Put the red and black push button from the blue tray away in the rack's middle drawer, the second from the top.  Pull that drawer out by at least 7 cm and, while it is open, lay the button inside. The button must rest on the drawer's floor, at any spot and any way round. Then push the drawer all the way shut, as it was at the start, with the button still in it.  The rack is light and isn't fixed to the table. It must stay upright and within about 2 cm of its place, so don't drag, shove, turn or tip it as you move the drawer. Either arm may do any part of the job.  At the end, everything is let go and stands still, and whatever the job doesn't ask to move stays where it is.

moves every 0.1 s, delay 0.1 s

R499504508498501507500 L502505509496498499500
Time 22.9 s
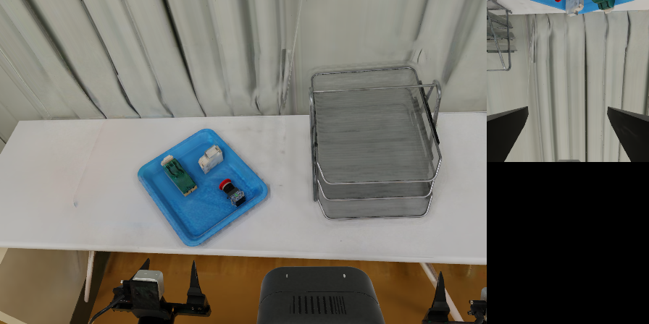C552 R569668312508510599400502508084 L444667323508511599400497508084

R497508515495502514500 L504510517493495497500
R498508520495504519493 L503510525492491496500
R499504521496505520493 L501506530493489495500
R499501522497506521493 L502506533492489495500
R498502522497505521500 L503507533492489494500
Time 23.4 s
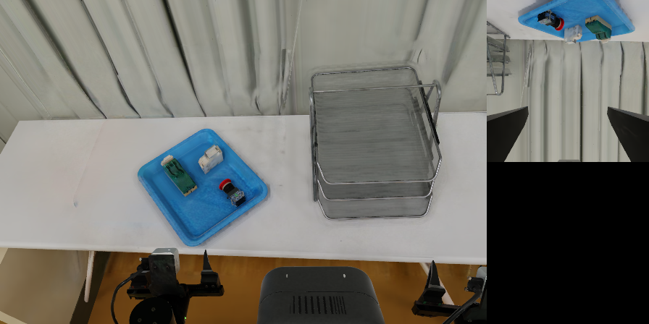C552 R568674320508523597402482512077 L447676333501529596400502501084

R498504521496505521494 L504510532491489494494
R498505521496505521495 L504514532490489495494
R497506521496505521494 L504515531489489495495
R496508521495504521500 L504517530488489495500
R496509523497505522494 L503519529487490495500
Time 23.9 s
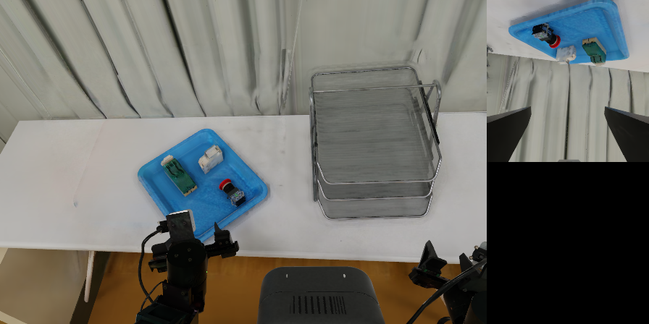C552 R567678329506534594414454522069 L451682348490547588401508485078

R496511523499505522495 L503521529486490495500
R496511524501506522494 L503522528486489495500
R496510525502507521500 L502522527485489496500
R496510526502508521494 L502523527485489496500
R497511525502508521495 L502523526485489496500
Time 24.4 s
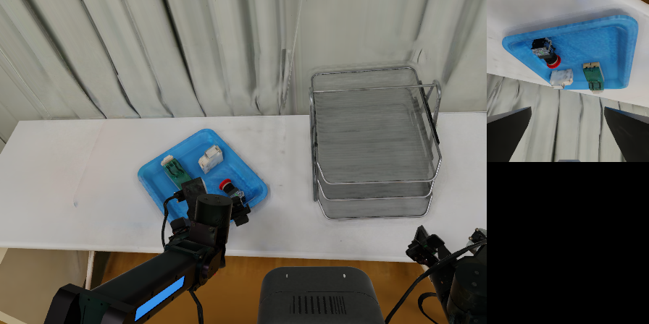C552 R564686339502539592436430531060 L455690364483565574406510469077

R498513525502508521493 L502524525485490496495
R498514524501508521495 L503524525485490496495
R497515524501507521494 L503524525484490496495
R496516523501507521500 L503525524484490496500
R498511514501505514500 L500518511489493498500
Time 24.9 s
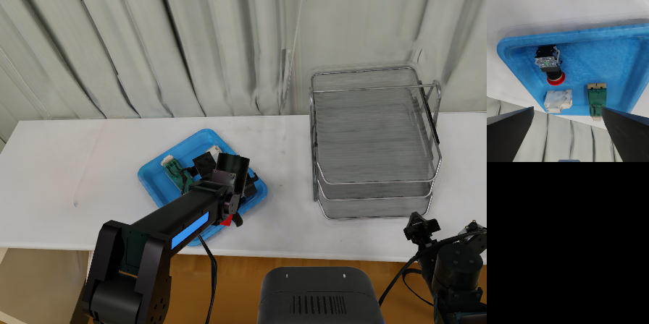C552 R563694351501538593465413536050 L459699379478580555412508453071

R498509512500504513495 L500517509489494498500
R498510514500504513495 L501516513489494498500
R498513514500504513500 L501517514490494498500
R499509507500503508500 L498515503492496500500
R499507506500503506500 L498512502493497500500
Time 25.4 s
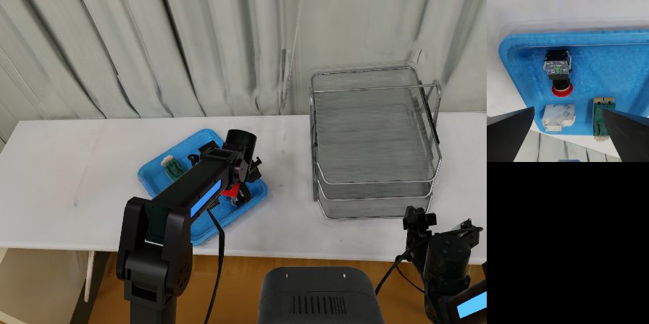C552 R562698357499537593485408536045 L461705386478588542417505445071

R499507507499503506500 L498511505493497499500
R501509506499503506500 L498512506493496499500
R501509505499503505500 L497512503493497500500
R500508504499502505500 L498511501494497501500
R501507504499502505500 L498510501495498500500
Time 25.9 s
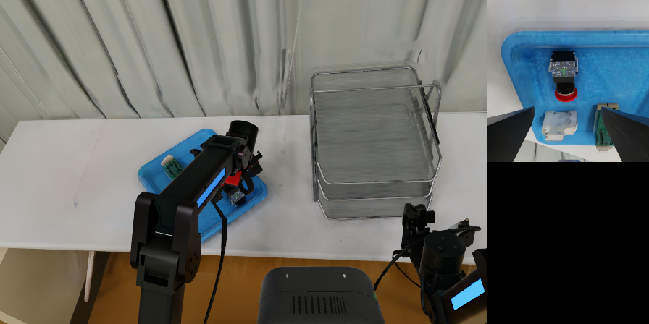C552 R562700360499536593495407536045 L462707390478591535419503441071

R500507504499502505500 L498511502495498500500
R499508504499502504500 L498510502495498500500
R500506502 L497509499495498501500
R501504500 L496508496496499501500
R502503499 L496507496497499502500
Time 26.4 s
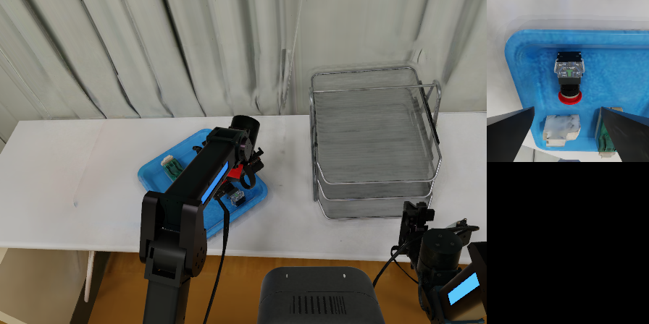C552 R562702362499536593501407536045 L463709392479593531420502439071

R502504499 L496507497
R502504499 L496507497
R501504499 L496506497
R501504499 L496506497
R501504499 L496504498
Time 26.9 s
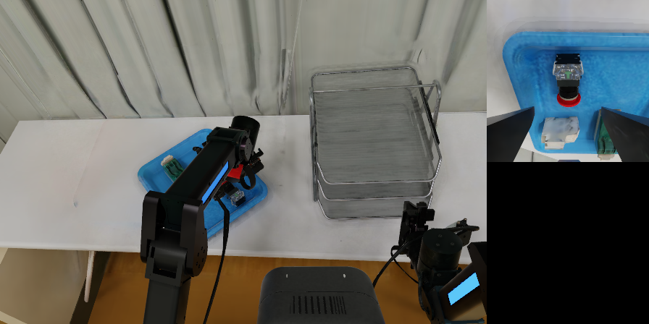C552 R562702362499536593501407536045 L463709392478593530421501439071

R502504499 L496503498
R502504499 L496504498
R502504499 L496504498
R502504499 L497503499
R501504499 L496503499
R501504499 L497503498
R501504499 L496504498
R502504499 L496504498
R502504499 L496503498
R502504499 L497503499
R501504499 L497503499
R501504499 L496503499
R502504499 L496504498
R502504499 L496504498
R501504499 L496504498
R501504499 L497503498
R502504499 L497503499
R502504499 L496503499
R506505509499500500488 L496515501505499506500
R509506517499500500488 L496525503509499510500
R506505513499499500493 L498519504509499508500
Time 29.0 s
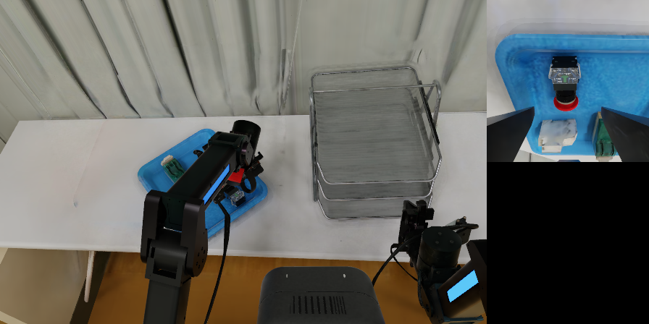C552 R563702365499535593502407536037 L462713391475592531421499439071

R503507510499499499495 L499512507506499504500
R501507510499499499495 L496513505503499502500
R501507511 L496516502
R501506508 L496518499
R501506505 L496513499
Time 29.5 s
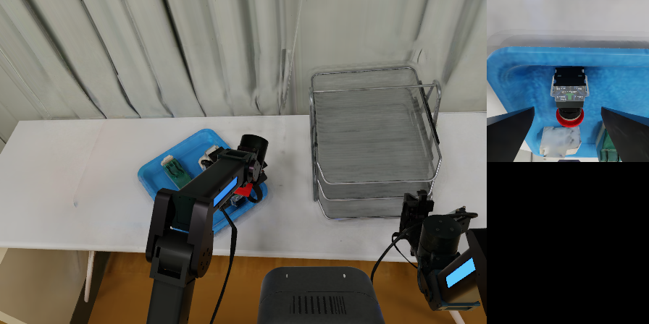C552 R564703370499535594502406535029 L463720393472588538421501439071

R501505504 L496511499
R500505505 L496510499
R500505505 L496512499
R500506504 L496512499
R500506504 L496511499
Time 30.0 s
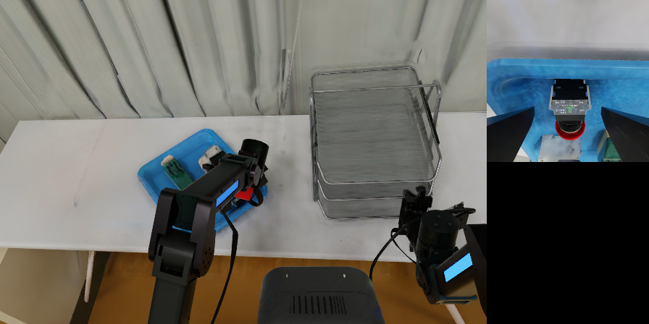C552 R564704373499535594502406535029 L463724393472588538421501439071

R500505502499499500472 L496508499500500502460
R500504500499499500472 L496505498499500502460
R500504499499499499486 L496504498499499502460
R500501500500500500494 L496503498499499502462
R500501500500500500494 L496503499499499502467
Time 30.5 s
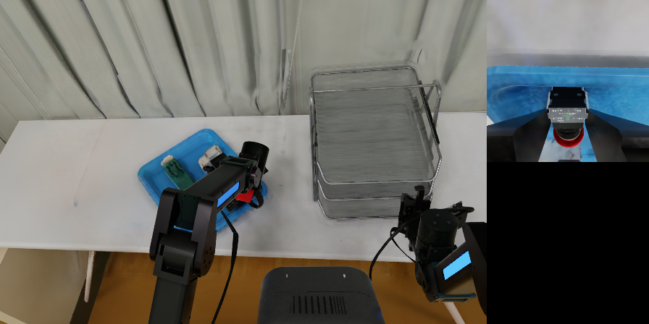C552 R564705374498536593501407536007 L463725393472588538421501439034

R500501500500500500494 L496504498499500502467
L496503498499500502467
L496503498
L496503498
L496503498
L496504498
L496503498
L496503498
L496503498
L496503498
L496503498
L496504498
L496503498
L496503498
L496503498
L496503498
L496503498
L497503498
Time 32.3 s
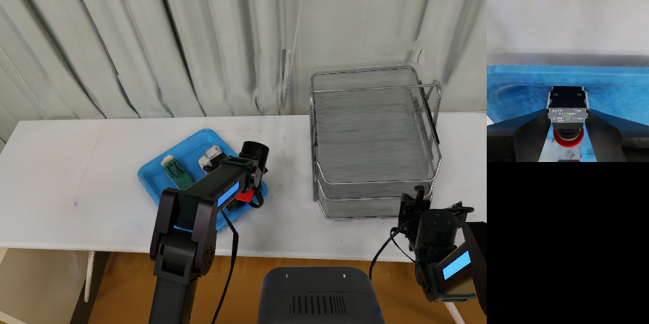C552 R564705374498536593501407536007 L463725393471588538421501439034

L498503498
L498502498
L498502498
L498503498
L498502498
L498502498
L498503498
L498502498
L498502498
R500501492 L499489498
R500501484 L498476498
R499502476 L499463499500507500490
R499502473 L502452505503515499490
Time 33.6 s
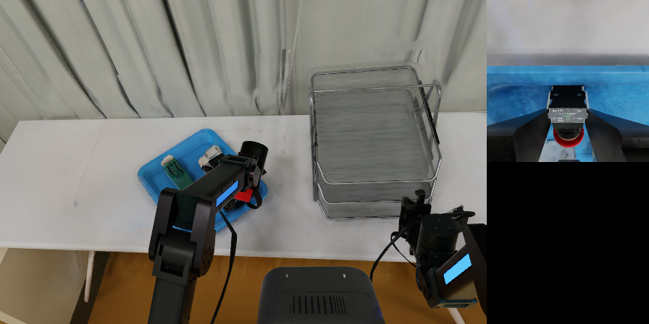C552 R564706371498536593501407536007 L461723391470589535421497439034

R499502471 L507452505503521498490
R499502471 L510457502502523498490
R499502471 L518464495501523498490
R500501471 L525466490501524498490
R500501474 L532473484502522498490
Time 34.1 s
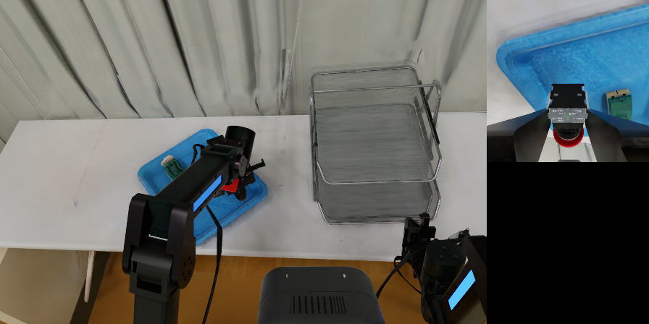C552 R563706358498536593501407536007 L463705390482588543407498465033

R500501477 L536478481502520498490
R500501481 L533482484502517498490
R500500485 L532483484503516497490
R500500488 L533482482503516497490
R500500489 L535482482503516497490
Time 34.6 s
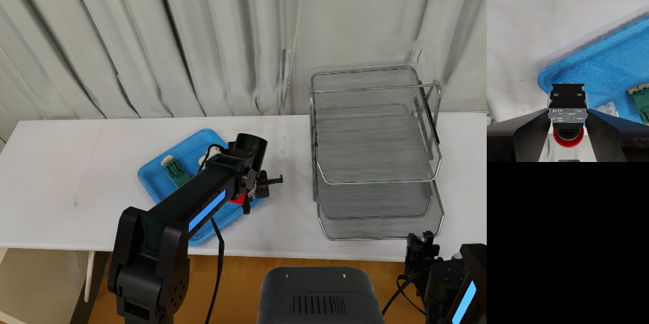C552 R562707349498536593501407536007 L474699379493589545400497491033

R501500492 L536482482503516497490
R501499496 L535482480502516497490
R501499498 L534482481502516496490
R501500498 L535483480502516496490
R501500498 L537484480502517497490
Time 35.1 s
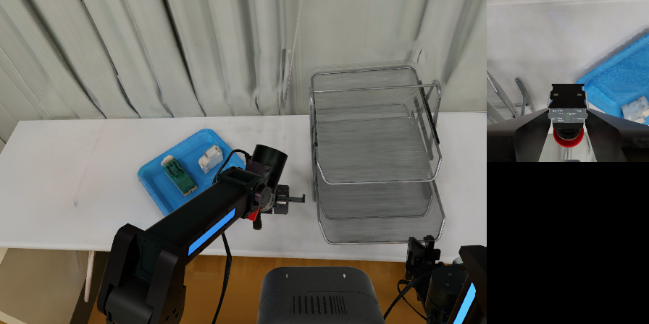C552 R562707347498536593501407536007 L487695368504589546401498514033

R501499498 L536484482502516497490
R501499498 L537485484502517496490
R501499498 L538486484501518496490
R501500498 L534488487501515496490
R501500498 L535488490501517497490
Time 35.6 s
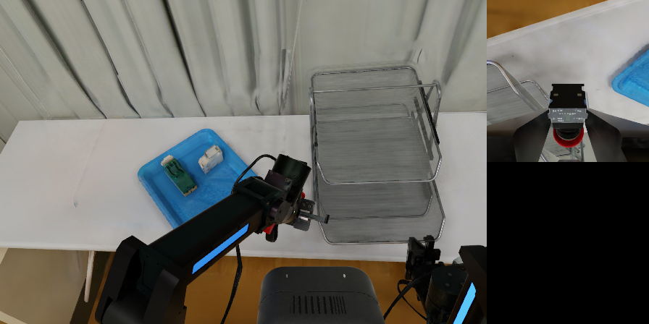C552 R562707347498536593501407536007 L501692359516589543407498538033

R501499498 L538487493502520497490
R501499498 L545489495501523496490
L545494495500524497490
L544495497500524497490
L544495497500524497490
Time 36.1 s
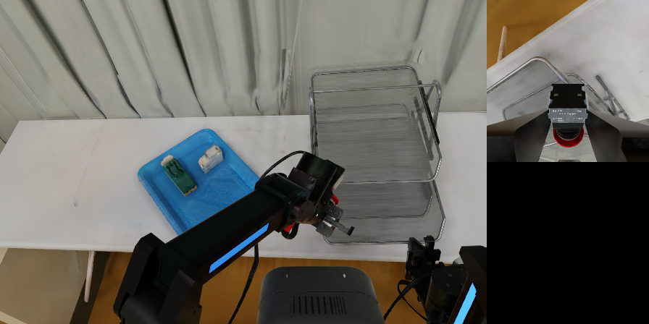C552 R562707347498536593501407536007 L516690356528589536423498563033

L540500498500523496490
L536505497500523497490
L526512498500515497490
L519513498500508497490
L516510499500504496490
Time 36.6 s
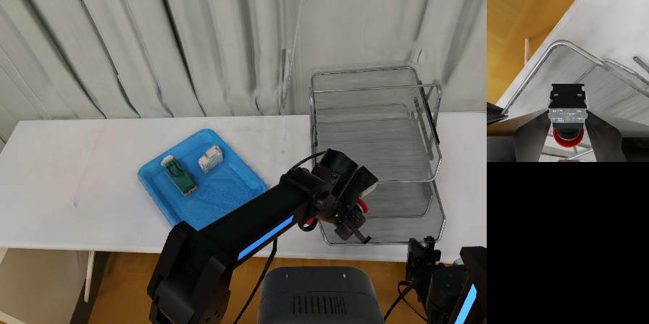C552 R562707347498536593501407536007 L529696356536589526443499582033

L514507500501503495490
L512502499501502495490
L511501499501502496490
L511501499500502496490
L509502499500502496490
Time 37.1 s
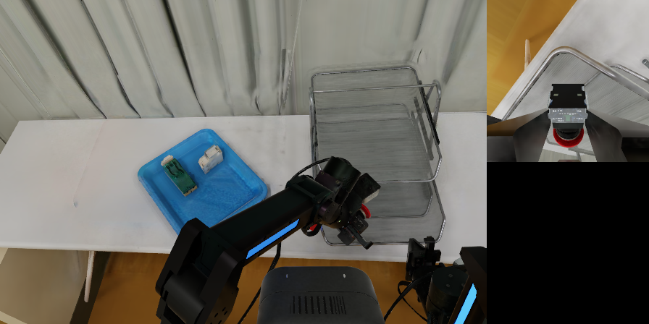C552 R562707347498536593501407536007 L531701356537589526444499583033

L508502499500502496490
L509501500500502496490
L508502500500502496490
L507502498500502497490
L506501498500502497490
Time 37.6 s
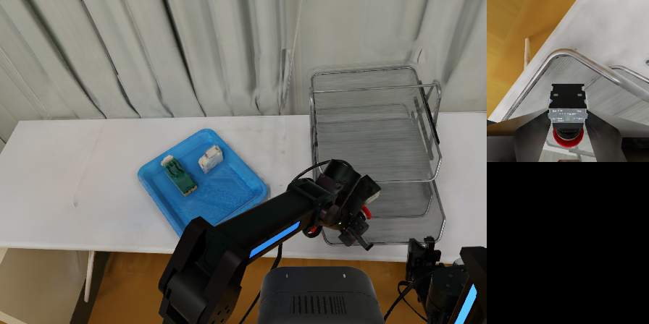C552 R562707347498536593501407536007 L531703356538588527444499583033

L506501497
L505501497
L505501496
L505501496
L505501496
L505501496
L505501496
L504501496498501498523
L504501496498501498523
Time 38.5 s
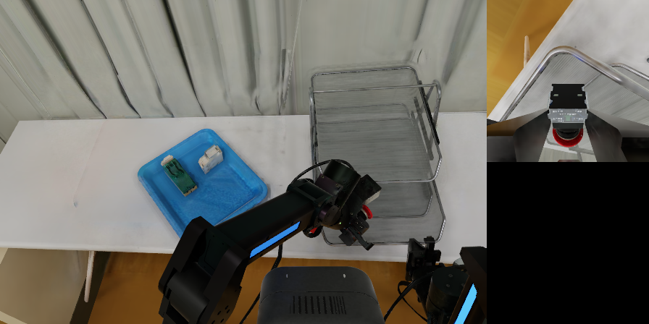C552 R562707347498536593501407536007 L532703357539588528444499583034

L504501497498501499520
L504496499
L505494500
L505493501
L504493501
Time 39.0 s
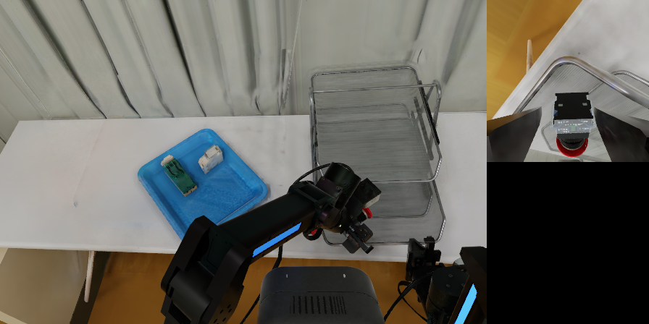C552 R562707347498536593501407536007 L532705355538589525445500583055

L503479499
L502465497
L498454497501500497500
L494450498502500497500
L491456497
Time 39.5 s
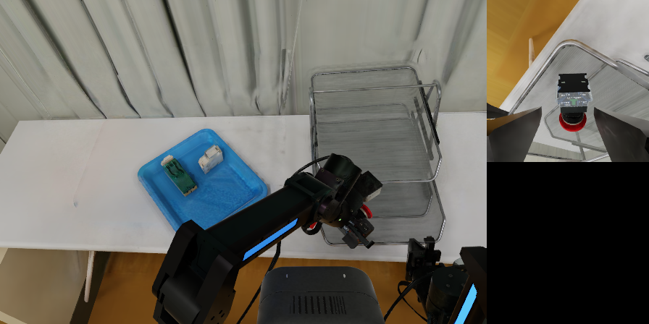C552 R562707347498536593501407536007 L531696355538589525445500583055

R500500506 L480467497
R501499513 L470476498
R501499517 L465481499
R501499519 L466484500
R501499521 L467485498501502497500
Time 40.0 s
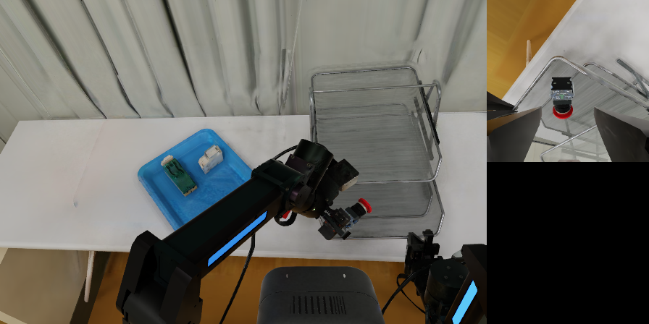C552 R563706351498536593501407536007 L517686354538589526444500583055

R501499521 L470487499501502497500
R501499524 L471487499501502497500
R501499527 L472487499501502498500
R500500520 L482488499501502498500
R500500518 L490489499502501498500
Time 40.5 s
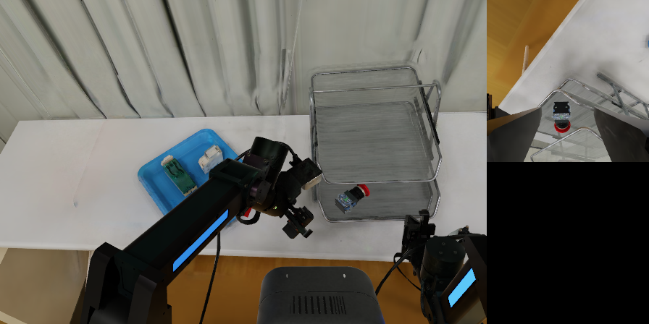C552 R563706361499536593501407536007 L502684355538589525444501583055

R500500519 L494490498501502497500
R500500520 L493489500502501497500
R500501512 L496490501502501497500
R500501510 L501491500502501497500
R500501511 L504491500501501497500
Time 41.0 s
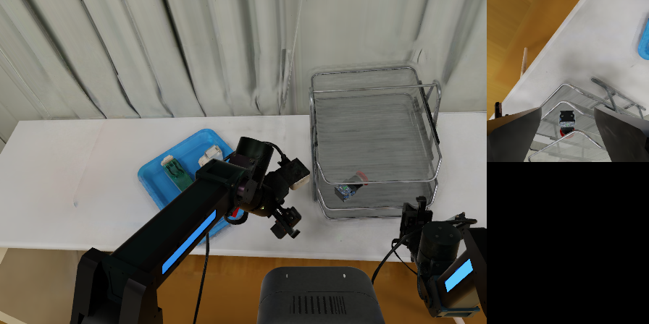C552 R564706368499536593501407536007 L497683354538589525444501583055

R500501511 L504490501502501497500
R500501510 L504490501502501497500
R499501509 L504490501502501497500
R500501509 L504490501502501497500
R500501509 L504490501502501497500
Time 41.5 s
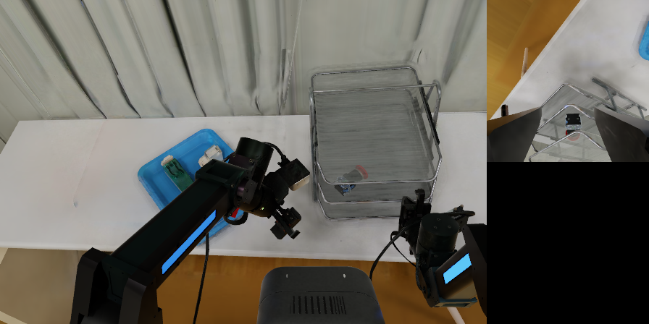C552 R564705372499536593501407536007 L497683354539589525445501583055

R499501507 L503493501
R499502504 L501496501
R499502502 L500497501
R499502501 L500497501
R499502501 L501497501
R499501502 L501498500
R499501502
R499502501
R499502501
R499502501
R499502501
R499501502
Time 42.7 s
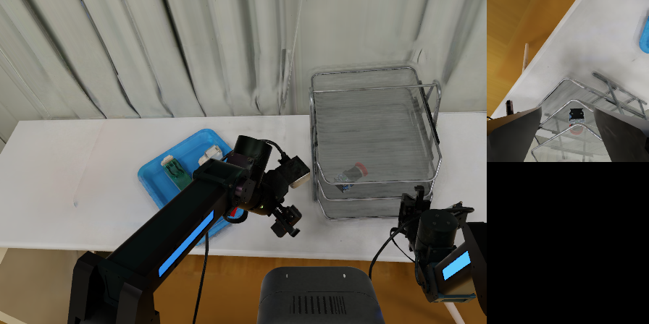C552 R564705374499536593501407536007 L498681355541588526445501584055

R499501502
R499502501
R499502501
R499502501
R499502502
R499501502
R499502501
R499502501
R499502501
R499501501
R499501501
R499502501
R499502501
R499501501499499500532
R499501501499499500532
R497502501499498500524
R491503500499496500506
R491503499499495500500
R491504499498495500500
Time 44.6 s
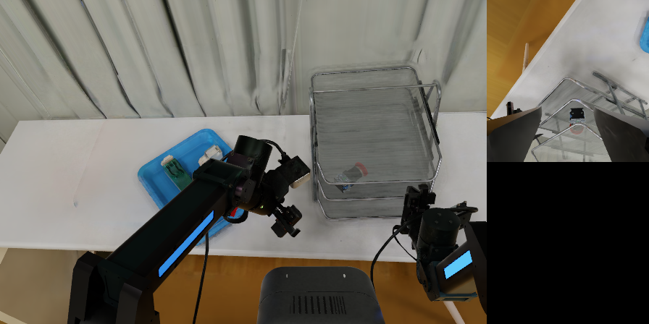C552 R567705375502535594502406535038 L498681355541588526445501584055

R490505499498495500500
R490503491498495500500
R490499484498495500500
R490496478498495500500
R491495478499495501500
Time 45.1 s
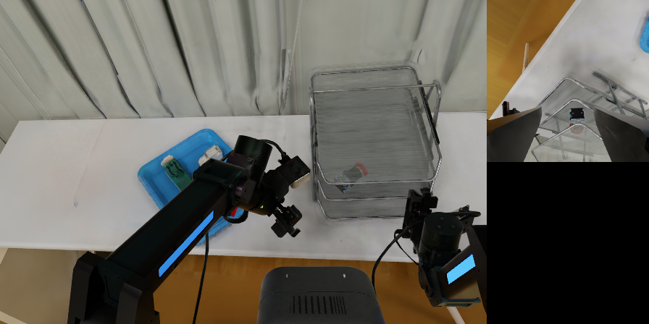C552 R567704371503536593502407535038 L498681355541588526445501584055

R491497480499495501500
R490499488499495500500
R490499491498495500500
R490500490498495500500
R490501489498495500500
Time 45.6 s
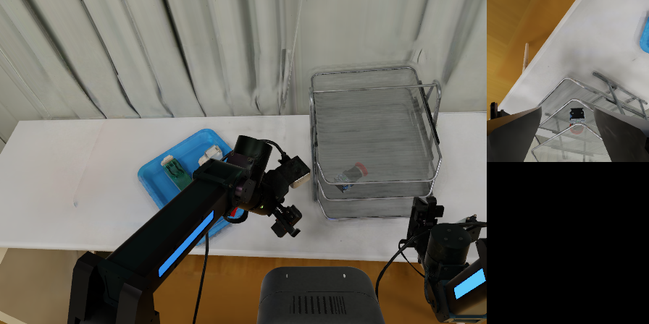C552 R567700364503535594502406535038 L498681355541588526445501584055

R490503490498495500500
R490501491498495500500
R490500491498495500500
R490501491498495500500
R490504493498495500500
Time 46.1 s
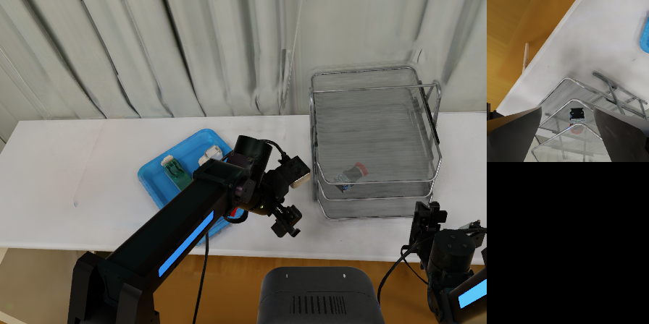C552 R567699360503535594502406535038 L498681355541588526445501584055

R490505496498495500500
R490503498498495500500
R490504498498495500500
R490504498498495500500
R490505498498495500500
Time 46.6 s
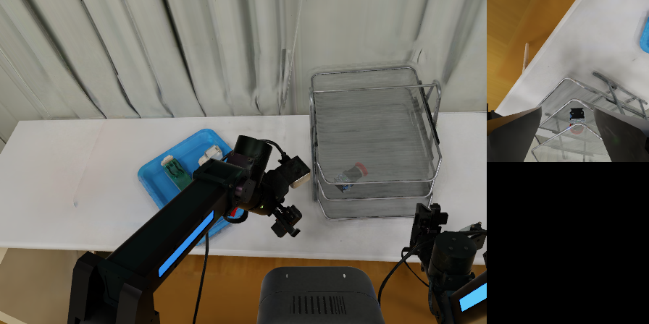C552 R567698360503535594502406535038 L498681355541588526445501584055

R490505498498495500500
R490505498498495500500
R490505498498495500500
R490505498498495500500
R492505498498495500500
R495504498498497500500
R497502499
R498501500
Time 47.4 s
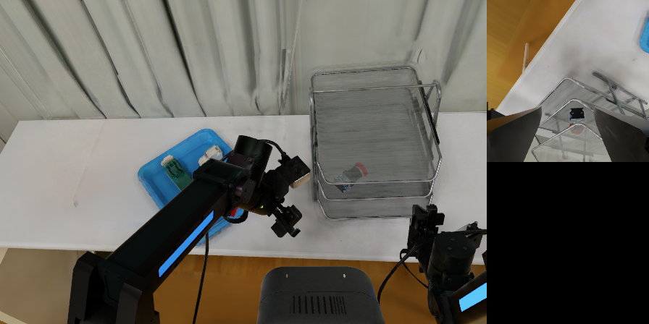C552 R565699359499536593501407536038 L498681355541588526445501584055

hold
hold
hold
hold
hold
hold
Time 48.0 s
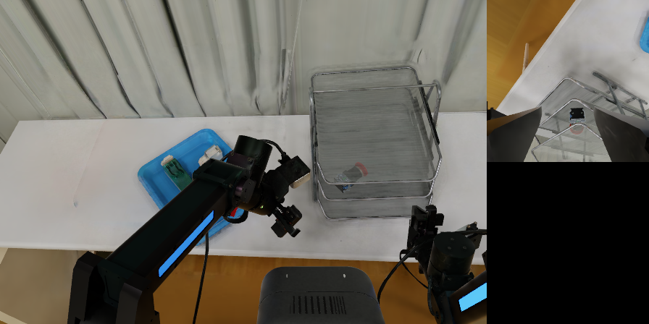C552 R565700359499537593501407537038 L498681355541588526445501584055

hold
hold
hold
hold
hold
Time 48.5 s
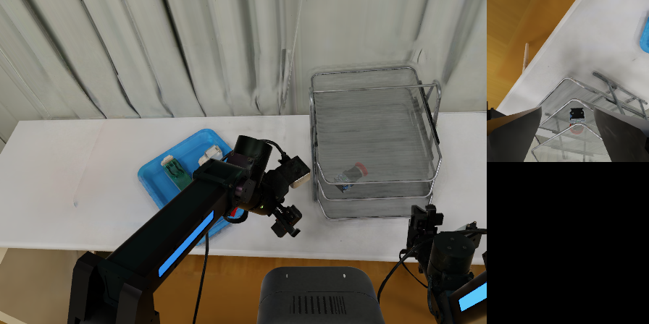C552 R565700359498537593501407537038 L498681355541588526445501584055

hold
hold
hold
hold
hold
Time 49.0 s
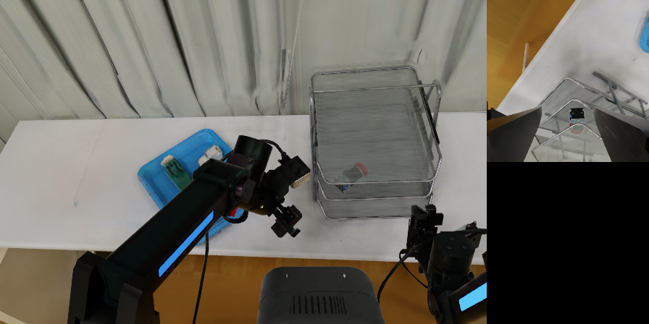C552 R565700359498537593501407537038 L498681355541588526445501584055

done
